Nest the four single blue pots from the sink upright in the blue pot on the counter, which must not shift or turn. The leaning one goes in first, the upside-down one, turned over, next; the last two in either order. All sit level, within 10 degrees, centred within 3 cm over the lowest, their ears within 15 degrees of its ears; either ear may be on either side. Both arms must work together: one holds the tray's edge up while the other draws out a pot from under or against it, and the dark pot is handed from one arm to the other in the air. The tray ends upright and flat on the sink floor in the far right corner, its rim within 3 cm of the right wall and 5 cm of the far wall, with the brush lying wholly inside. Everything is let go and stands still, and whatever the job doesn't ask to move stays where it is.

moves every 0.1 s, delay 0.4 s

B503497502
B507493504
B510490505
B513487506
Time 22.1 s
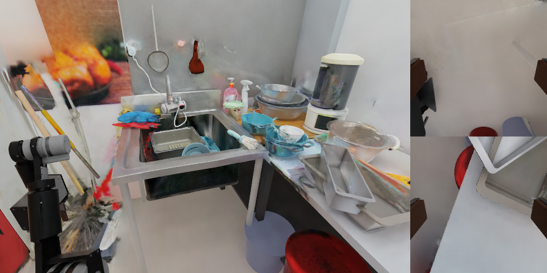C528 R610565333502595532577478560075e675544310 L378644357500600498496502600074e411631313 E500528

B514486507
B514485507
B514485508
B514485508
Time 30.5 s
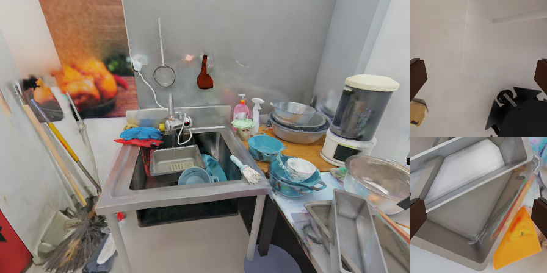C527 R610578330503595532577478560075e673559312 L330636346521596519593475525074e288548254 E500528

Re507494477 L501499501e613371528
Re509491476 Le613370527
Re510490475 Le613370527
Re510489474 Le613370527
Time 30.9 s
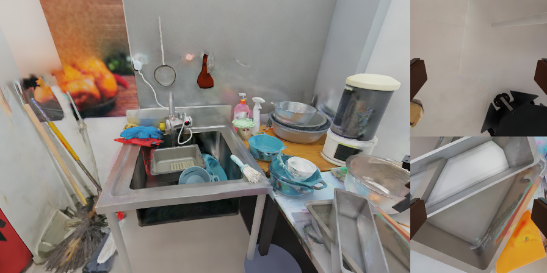C527 R609580330502595532577478560075e672561313 L332634348519596520593476528074e288548255 E500528

Re511488474 Le613370527
Re511488474 Le613370527
Re511488474 Le613370527
L498500500e500500498
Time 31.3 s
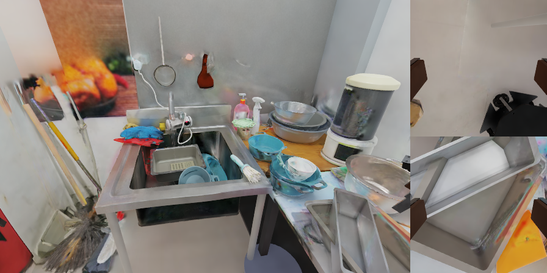C527 R609580330502595532577478560075e671562314 L332633348519596520593475529074e288548255 E500528

L493499499500498501500e499499495
L485497497501497502500e499497491
L476496495501496502500e499495486
L468494493500495503500e499493484
L462490491500494505500e500490481
L457485489501493506500e501487478
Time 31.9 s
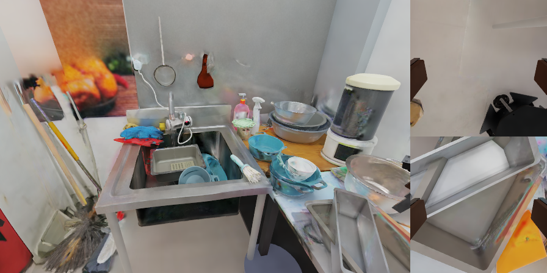C527 R609580330502595532577478560075e671563314 L329632348517596521592476531074e288547253 E500528

L452480487501493507500e502483476
L448475486501493509500e505477477
L445471483500492511500e509469478
L445465481499493513500e511466481
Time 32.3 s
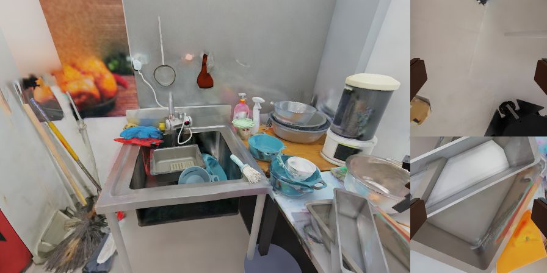C527 R609580330502595532577478560075e671563314 L315629344510597523590482538074e288543246 E500528

L447455484500494515500e514463483
L452447487500496517500e519459488
L460439492499498518500e523456494
L469432498499499519500e527454501
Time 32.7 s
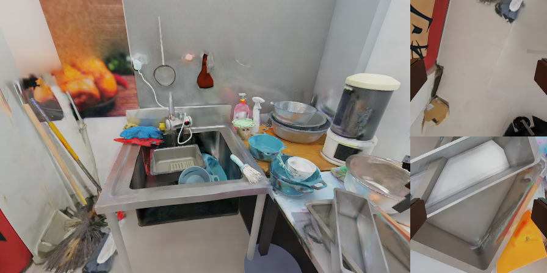C527 R609580330502595532577478560075e671563314 L292616338493597525587494549074e291532237 E500528

L482427507498501521500e532453509
L497425517497504522500e536453518
L513428529497508522500e541455525
L530432540496510522500e545458534
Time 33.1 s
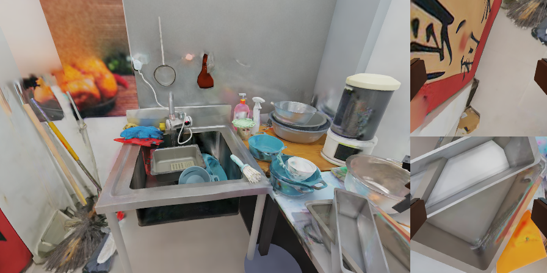C527 R609580330502595532577478560075e671563314 L273590333466591523583517553074e300514233 E500528

L548441550495512521500e548464543
L567454558493516520500e551471549
L584470563492519519500e553478554
L599489566491520518500e555487559
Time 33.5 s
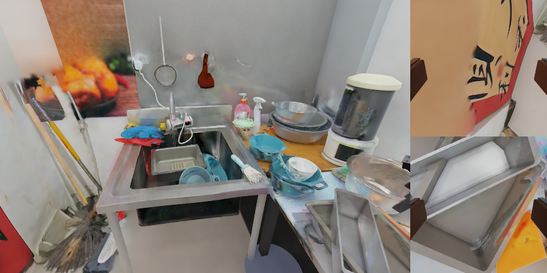C527 R609580330502595532577478560075e671563314 L276553346437574525575549544074e319492244 E500528

L612507563490522516500e556496562
L623527557489524513500e556505561
L630543546488525511500e556513560
L633559532487526509500e555521557
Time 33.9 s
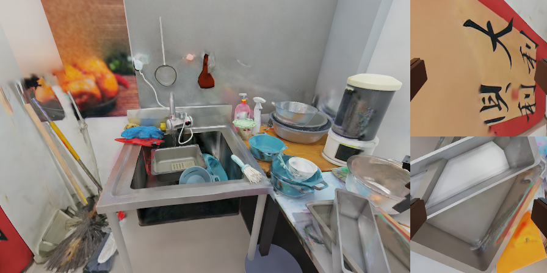C527 R609580330502595532577478560075e671563314 L307538370427558535567571521074e339482263 E500528

L635569517486526506500e554528554
L633576500485526504500e552534550
L629580483485525502500e550539544
L622578468484524500500e548542539
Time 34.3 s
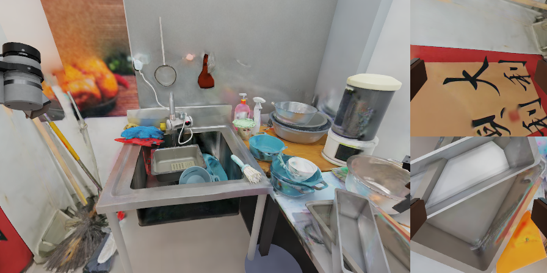C527 R609580330502595532577478559075e671563314 L362551393433552553553583485074e364485290 E500528

L613574455484523498500e544543532
L604568445485522497500e542544527
L593560437485520496500e539544522
L581550434485518496500e535542517
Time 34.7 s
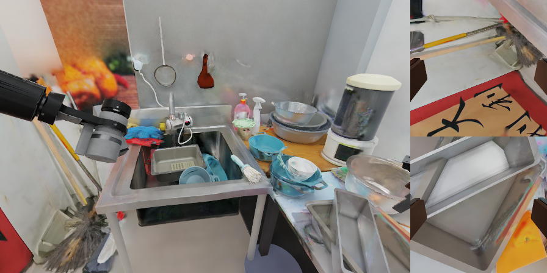C527 R609580330502595532577478559075e671563313 L427588388457565563534576445074e389502312 E500528

L570541434486516496500e532539512
L559533437487513495500e528536509
L548524443489511495500e523531506
L539518450491510496500e520526503
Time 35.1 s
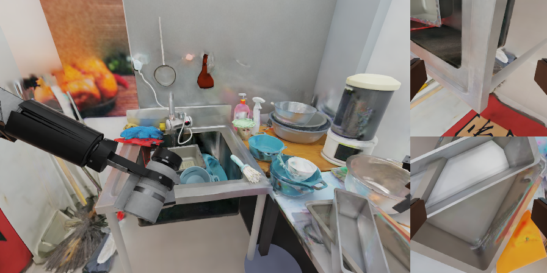C527 R609580330502595532577478559075e671563314 L469614362480580556517559421074e406520322 E500528

L529512460492508497500e516521502
L520507472494505498500e511515501
L511504484497503499500e507508500
L504502494e502503500
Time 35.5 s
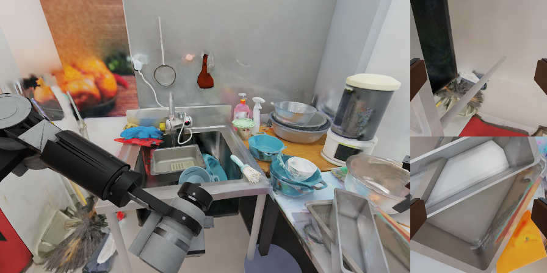C527 R609580330502595532577478559075e671563314 L491625336495590544506544410074e416534325 E500528

hold
hold
hold
hold
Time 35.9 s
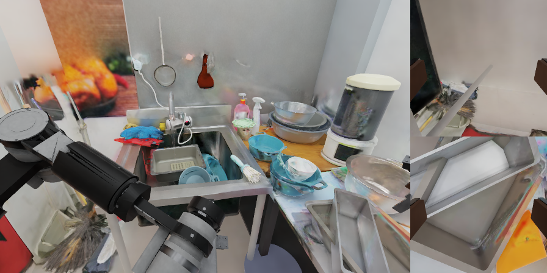C527 R609580330502595532577478559075e671563314 L497627329499592539502539408074e420538326 E500528

B506499501
B511500503
B516500503
B519501504
B520502505
B521503505
B521503505
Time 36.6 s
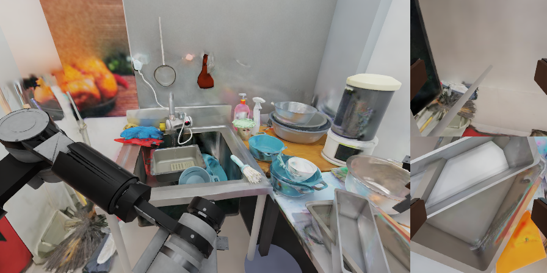C527 R609580331502595532577478560075e671563314 L497627329499592539502539408074e420539326 E500528

B521503505
B521503505
B521503505
B520503505
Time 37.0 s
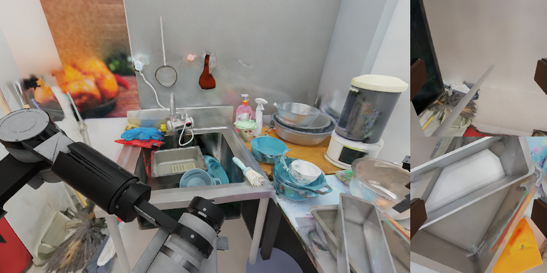C527 R611579335502595532577478560075e673562319 L499625333499592539502539408074e422537330 E500528

B520503505
B520503505
B520503506
B521503506
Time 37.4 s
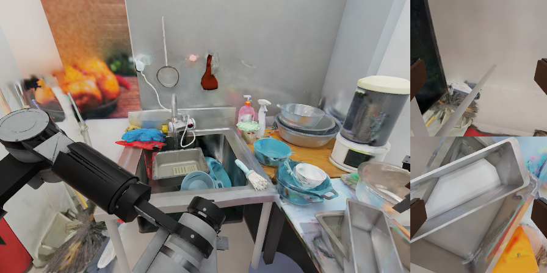C528 R609584329502595532578478559075e671566312 L497630329500592539501539408074e420542327 E500528

B521503505
B521503505
B521503505
B521503505
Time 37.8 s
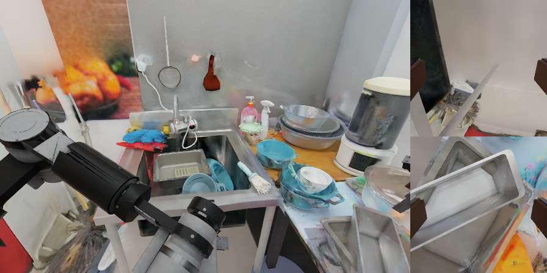C528 R611579332502595532578478559075e673561315 L499625331499592539501539408074e422537328 E500528

B521503505
B521503505
B520503505
B520503505
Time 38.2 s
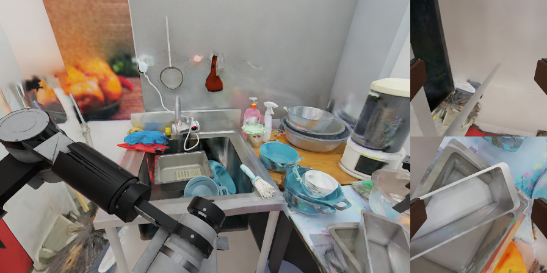C528 R614583333502595532578478559075e675565316 L501629332499592539501539408074e425541329 E500528

B520503505
B521503505
B521503506
B521503505
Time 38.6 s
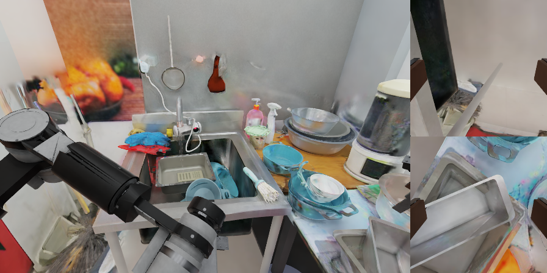C527 R611579332502595532578478559075e673562315 L499626331499592539501539408074e422538328 E500528

B521503505
B521503505
B521503505
B520503505
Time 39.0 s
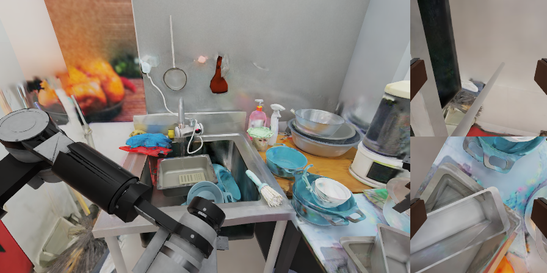C528 R610581332502595532578478559075e672563315 L498627331499592539501539408074e421539328 E500528

B520503505
B520503506
B521503505
B521503505
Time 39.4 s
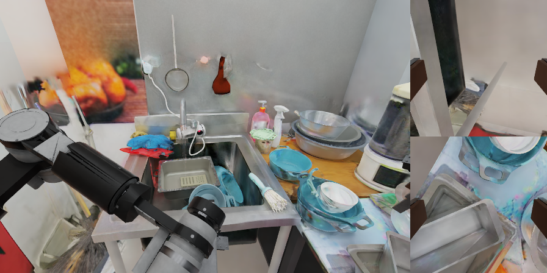C528 R613578328502595532577478560075e675560312 L501624326499592539502539408074e424536323 E500528

B521503505
B521503505
B521503505
B521503505
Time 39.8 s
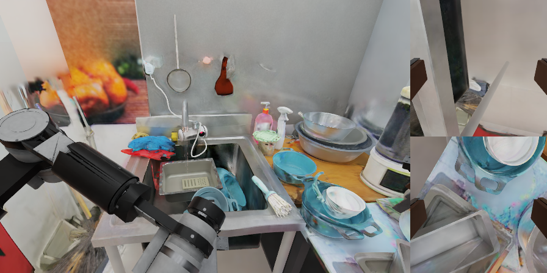C527 R612583332502595532577478560075e674565315 L500629330499592539502539408074e423541327 E500528

B521503506
B520503506
B520503505
B520503505
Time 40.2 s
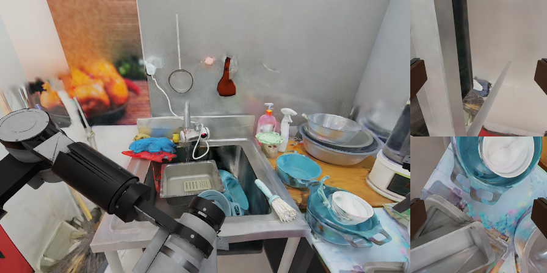C528 R614584333502595532577478560075e676566316 L502630331499592539502539408074e425542327 E500528

B521503505
B521503505
B521503505
B521503505
